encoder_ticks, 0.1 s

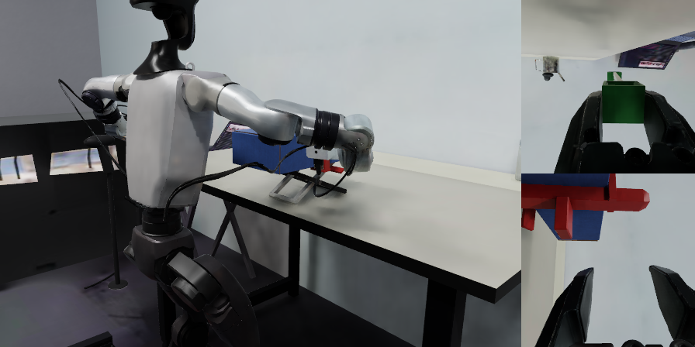R joints -15 -74 5 47 -76 -74 -73, 263 -283 182, 71 69 11, -14 -2 99, 44. L joints 42 81 -3 16 80 29 19, 203 448 70, 89 26 -36, -30 95 -4, 28. Camera -491 -902 317, 62 75 -23, 77 -64 0
1878,1205,2105,2580,1186,1205,1212,44,2529,2967,2019,2235,2954,2374,2266,28

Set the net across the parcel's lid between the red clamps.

1878,1205,2105,2580,1186,1205,1212,45,2552,2961,2081,2185,2864,2328,2345,0
